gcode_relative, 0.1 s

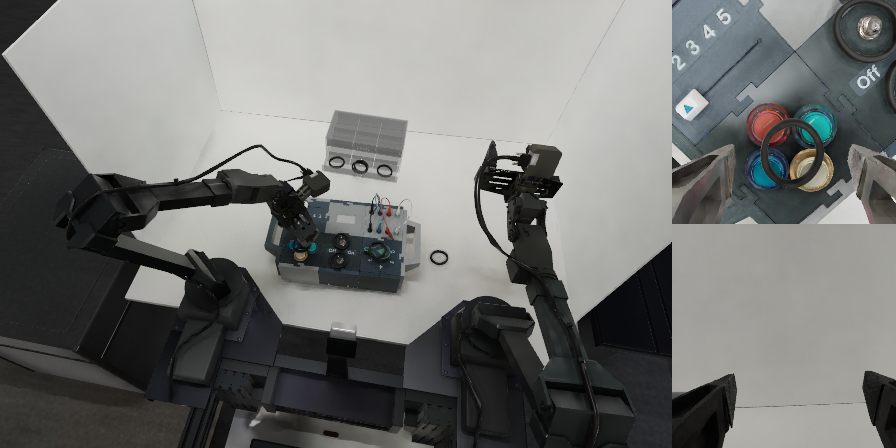R 293 -285 373, 100 4 -3, 4 -100 -6, 67. L 177 139 154, 20 -19 -96, -69 -73 1, 60. Camera -340 -30 976, 55 9 -83, 16 -99 0

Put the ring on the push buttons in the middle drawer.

T2 G91 G1 X-1.9 Y0.8 Z-0.2 A0.0 B0.0 C0.0 S60.6
